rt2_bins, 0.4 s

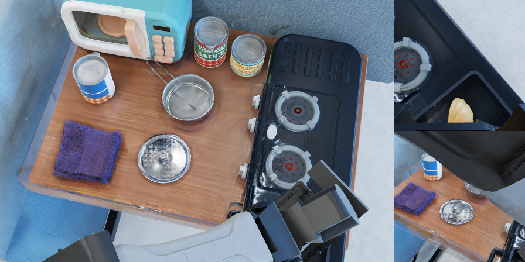R 188 -231 50, 39 -30 -87, -62 -79 -1, 46. Camera 8 -120 859, 38 9 -92, 22 -98 0

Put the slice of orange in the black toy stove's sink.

0 128 128 128 128 128 128 93
